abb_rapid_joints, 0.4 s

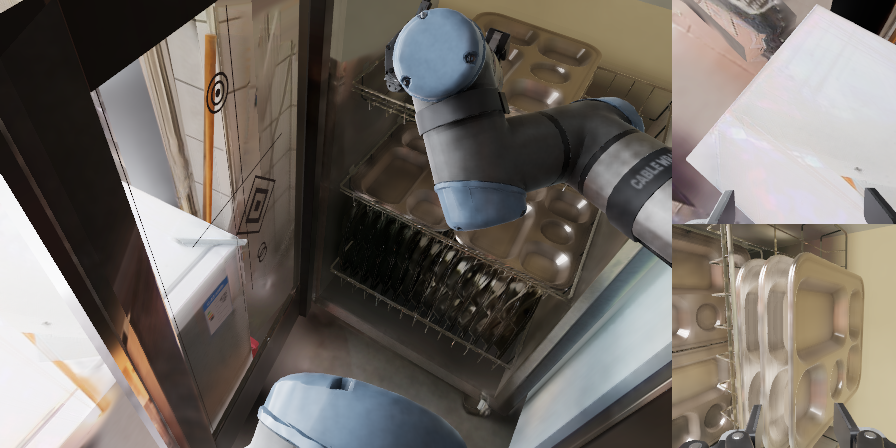R joints 105 -92 99 -138 -135 -50, 572 -211 653, 62 -56 -55, 40 -37 84, 52. L joints -23 -66 -103 -88 64 63, 373 537 612, 48 1 -88, 0 -100 -1, 87. Camera 26 119 1019, 64 -16 -75, -15 -98 8
T_ROB_R: MoveAbsJ [104.9,-91.6,99.2,-137.6,-134.7,-50.3], vmax, fine, tool0;
T_ROB_R: g_MoveTo 52.1;
T_ROB_L: MoveAbsJ [-23.0,-65.5,-103.3,-88.2,63.9,63.4], vmax, fine, tool0;
T_ROB_L: g_MoveTo 87.1;

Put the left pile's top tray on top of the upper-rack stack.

T_ROB_R: MoveAbsJ [106.5,-92.8,99.6,-136.0,-135.8,-48.6], vmax, fine, tool0;
T_ROB_R: g_MoveTo 51.8;
